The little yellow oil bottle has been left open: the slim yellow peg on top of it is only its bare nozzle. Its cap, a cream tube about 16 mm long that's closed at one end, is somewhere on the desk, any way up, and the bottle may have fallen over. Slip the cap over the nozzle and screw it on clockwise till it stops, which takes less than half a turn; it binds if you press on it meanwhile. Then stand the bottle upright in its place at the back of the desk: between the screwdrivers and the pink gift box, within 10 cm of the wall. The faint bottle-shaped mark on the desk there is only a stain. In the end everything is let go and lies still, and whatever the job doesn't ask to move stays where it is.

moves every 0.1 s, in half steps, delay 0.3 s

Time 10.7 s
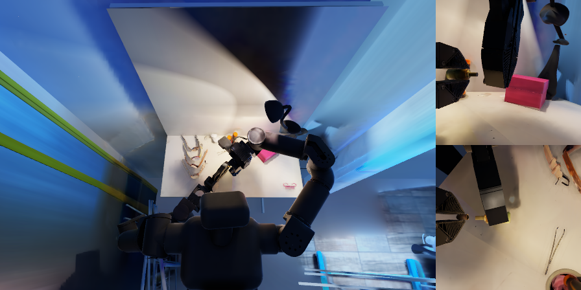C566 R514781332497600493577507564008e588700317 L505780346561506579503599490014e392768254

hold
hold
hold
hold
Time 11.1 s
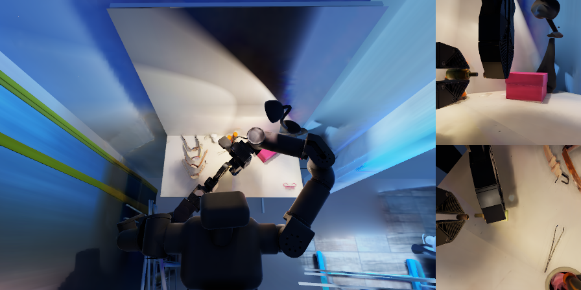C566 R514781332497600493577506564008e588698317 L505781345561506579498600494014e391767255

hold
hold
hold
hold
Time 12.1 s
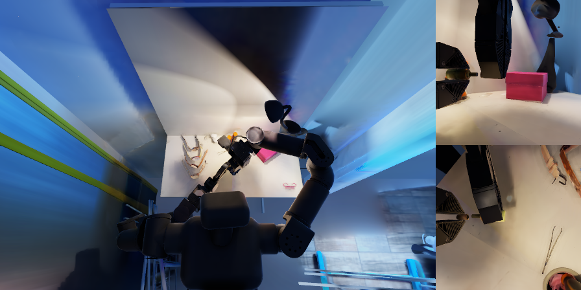C566 R513781334497600493577507564008e587697318 L505781345561506579498600494014e391767255

R497498510
R493500511
R491500511
R491500511
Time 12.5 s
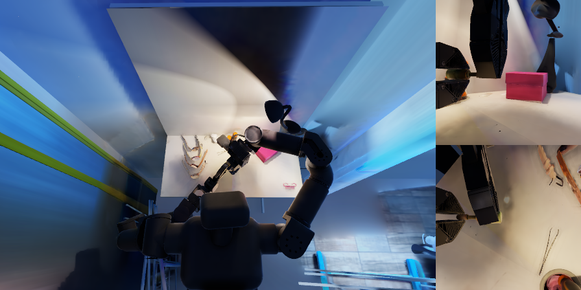C566 R512781334497600493577507564008e585696318 L505781346561506579498600494014e391767255

R493500509
R495500509e488484503
R496500504e490484501
hold
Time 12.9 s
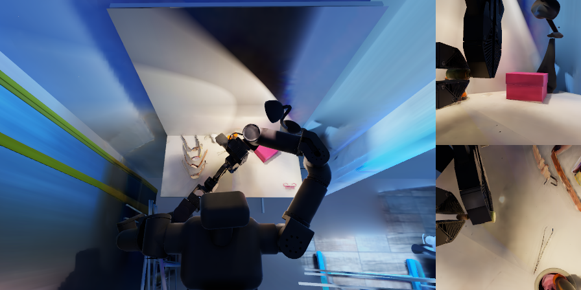C566 R510781336497600493577507564008e583695319 L505780346561506579498600494014e391767255

hold
hold
hold
hold
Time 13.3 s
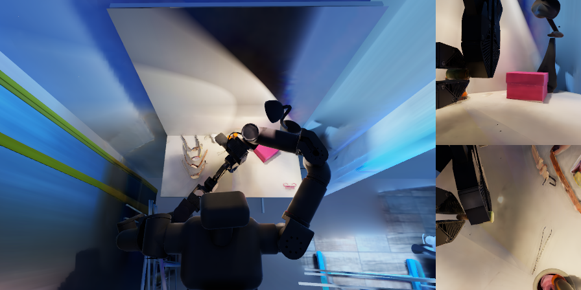C566 R510781337497600493577507564008e582693319 L505781346561506579498600494014e391767255

hold
R500500502500500500518
R500500502500500500518
R500500502500500500514
R500500498498500500505
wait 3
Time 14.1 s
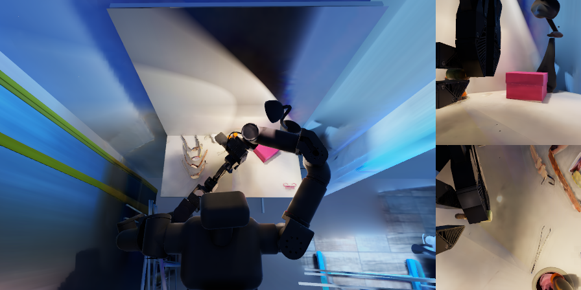C566 R510781337497600493577507564024e581693319 L505781346561506579498600494014e391767255

hold
R502500498
R504500496
R505500493507492505500 L498500500498500496490
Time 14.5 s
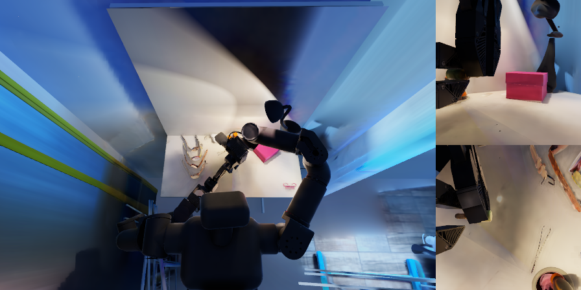C566 R510781337497600493577507564024e582693319 L505781346561506579498600494014e391767255

R505500493515484510500 L500502500495500494490
R503500490524474518500 L500502500493500493490
R503500488531464523500 L500504500489500491490
R504496483532462521500 L500502500487500489490
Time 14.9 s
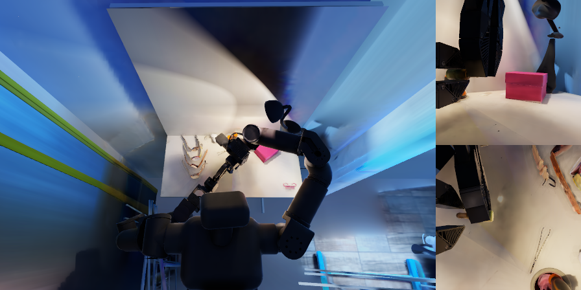C566 R511781337494600498573506568024e586695317 L505781345561506579500600492014e391767255

R504496483534464519500 L500502500487500489490
R502498484538464516500 L498502500491500491490
R504498483538464514500 L498502500493500491490
R504500481539464512500 L498502500493500495490
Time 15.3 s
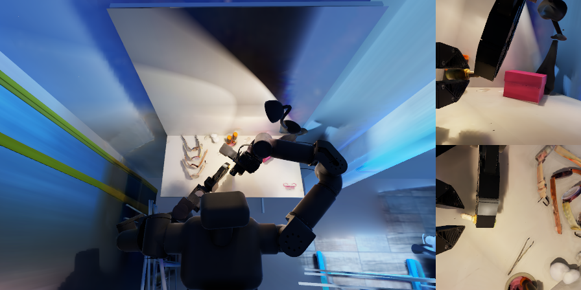C566 R511781336477595520551494586024e599702309 L505782345562509578507598483014e391767254

R506500483541468510500 L498502500496500496490
R506502477541470508500 L500500500
R508502477543470506500
R505508475543472504500
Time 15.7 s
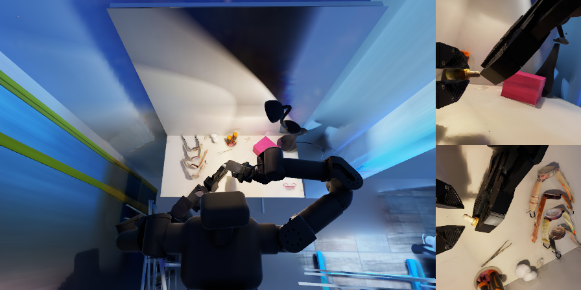C566 R512780336462583541529469590024e612709296 L505782345563510577511597479014e391767254

R502512478544474501500
R496514478546476499500e529530414
R494516481552474499500e520530423
R492518481556476496500e514528438
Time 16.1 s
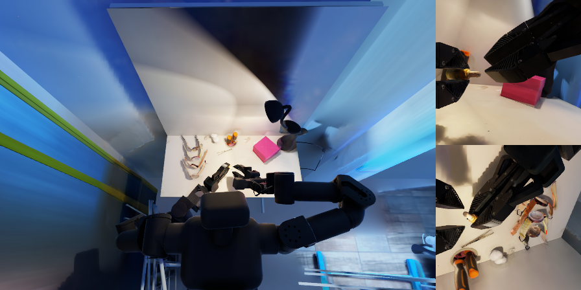C566 R513778337450564558514440579024e621714280 L505782345563510577511597479014e391767254

R496520480560478494500e507530455
R498524478554482492500e501528474
R500528478544486493500
R500530482522492496500
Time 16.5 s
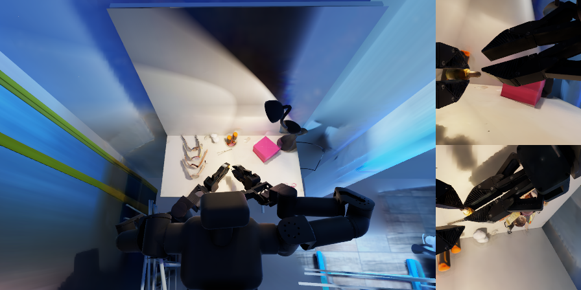C566 R511776338442541571504415552024e624719271 L505782345563510577511597479014e391767254

R499514492516496496500
R498506496508498499500
R500508496
hold
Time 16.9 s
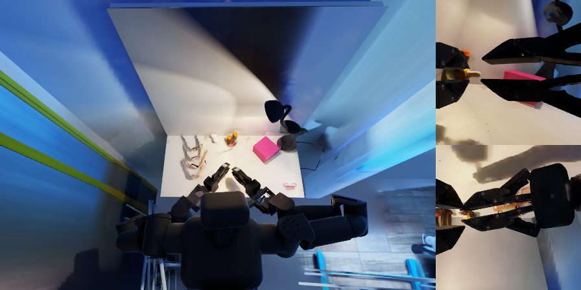C566 R511778336438524575498404529024e623723269 L505782345563510577512597479014e391767254

hold
hold
R496504502
R490508505
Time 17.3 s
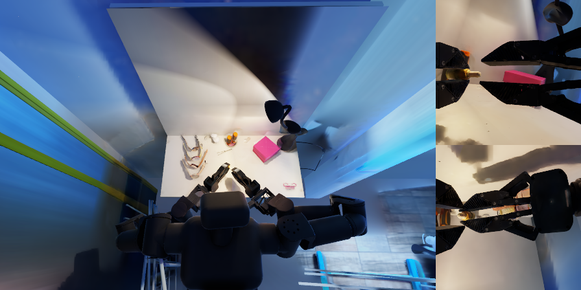C566 R511779336438524575498404529024e623724270 L505782345563510577512597479014e391767254

R489506509
R489502511
R493500511
R493500509
R497500506502500500477
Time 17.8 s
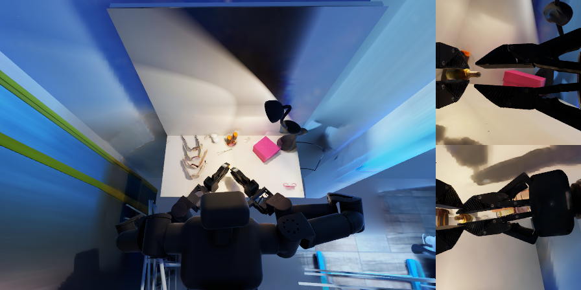C566 R509781337438525575498405530024e622725272 L505782345563510577512597479014e391767254

R498498502502500500477
R500498500500500500485
R500500500500500500493
R500500500500500500493
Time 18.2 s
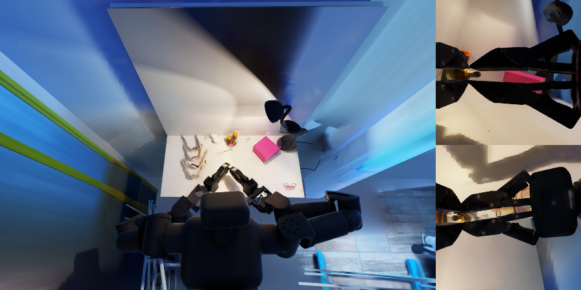C566 R508781338438524575498404529009e621726274 L505783345563510577512597479014e391767254

R500500500500500500493
R498500502509498489493
R496500504518494478493
R496502502516494478493
R498502502514494482493
R498502502477508529493
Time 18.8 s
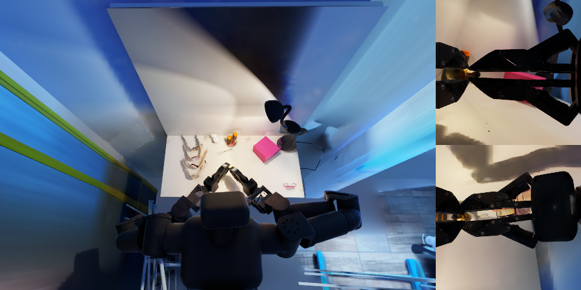C566 R508781338438524575490403523009e621727275 L505782345562510578512597479014e391767254

R498502502441524572493
R500494502425532592492e514492462 L502494500
R500492502416534603493e512496465 L502494500
R502490504413536608493e507502471 L502492500
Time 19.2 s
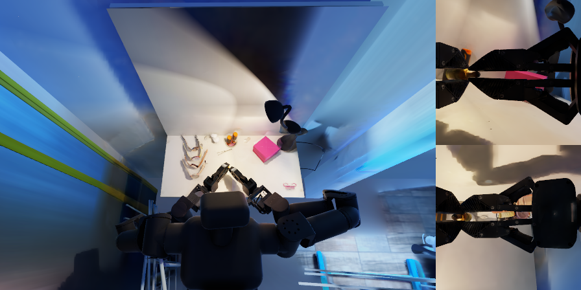C566 R507782339438525575503406534009e621727275 L505784345562511578511597478014e391767254

R502490504414536605493 L502492500
R500494504422532597493 L502494500
R500500502431528588493
R500502500433528585492
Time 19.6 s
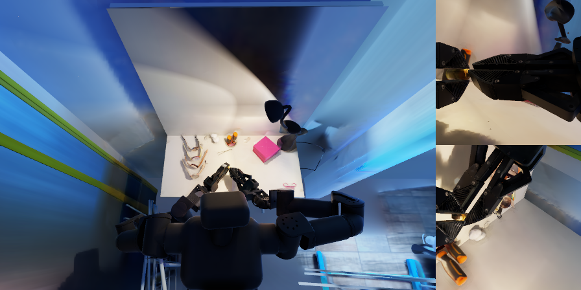C566 R508781339438525575566465566009e622727270 L505783345562510578512597479014e391767254

R500504498431528586492 L502504498
R500504498428528584492 L502504498
R500504498428528584492 L502504498
R500500498431528586492e494526479
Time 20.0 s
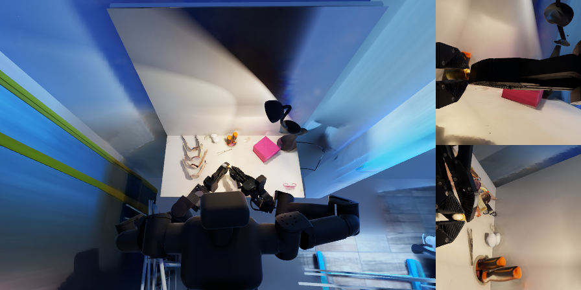C566 R508780339438524574574548547009e620733269 L505782346562509578512597479014e391767254

R500500498430530584493e498516476
R500496498428530584493
R500494498429528588493
R504492496454518559493 L500496500
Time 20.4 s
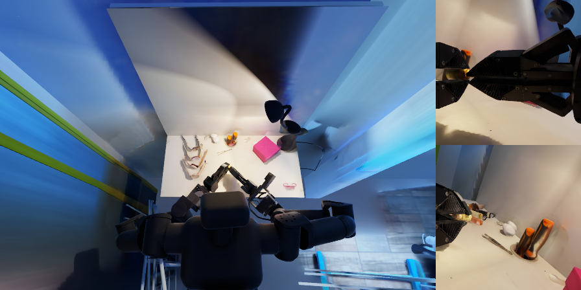C566 R508782339438524575530595495009e619737267 L505783345562510578511597478014e391767254

R509490491475512531493 L500496500
R506492495496502504493 L498496502
L495502507
L493504507
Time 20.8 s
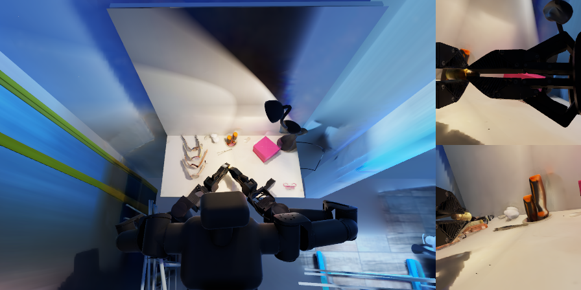C566 R508781338438524575491593463008e620735265 L506782345563509577512597479014e391767254

L493504507
L494504505
L494502505
L494502505
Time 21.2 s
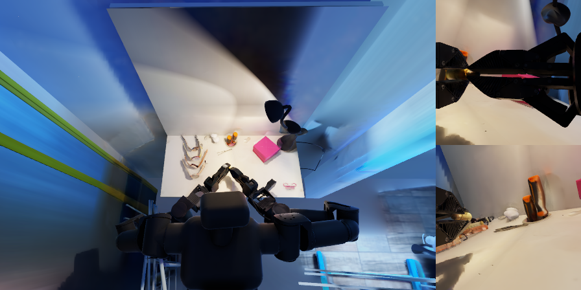C566 R509781338438524575491593463008e621734264 L506782344563509577512597478014e391767254

L494502505
L496502504
L496502504
L494502505
L494502505
L496502504
L494502505
R500500500498500500523 L494502505
R500500500498500500523 L496502504
R500498500500500500518
R500496500502500502507 L507498493
L505498493
L504500496
L504500498
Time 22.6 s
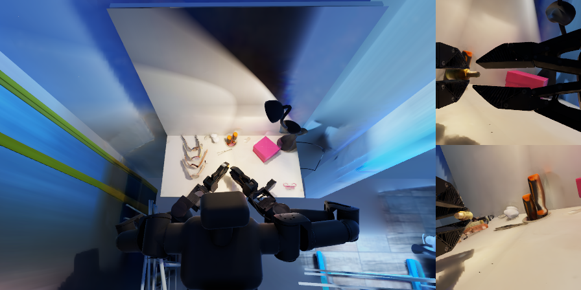C566 R509780338438523575491593463029e621734264 L505783346562510578512597479014e391767254

hold
R517496486 L511498509489494489490
R531488471 L520496520480488480490
R560476462509498487500 L534490537470478463490
